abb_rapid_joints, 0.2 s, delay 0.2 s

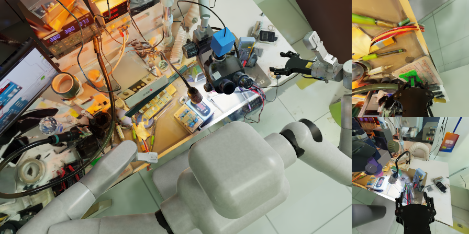R joints -53 30 76 -126 31 46 68, 252 -440 232, 74 31 -60, 36 -93 -3, 70. L joints -101 62 129 -131 20 46 -75, 291 296 41, 17 30 -94, -87 49 0, 10. Camera 75 125 1131, 21 -13 -97, -52 -85 0
T_ROB_R: MoveAbsJ [-52.6,29.6,76.0,-126.0,31.4,45.8,67.8], vmax, fine, tool0;
T_ROB_R: g_MoveTo 70.0;
T_ROB_L: MoveAbsJ [-101.4,62.0,129.3,-131.4,20.2,45.6,-75.3], vmax, fine, tool0;
T_ROB_L: g_MoveTo 10.0;

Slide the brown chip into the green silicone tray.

T_ROB_L: MoveAbsJ [-100.5,61.9,129.4,-131.0,20.7,45.8,-74.5], vmax, fine, tool0;
T_ROB_L: g_MoveTo 3.3;
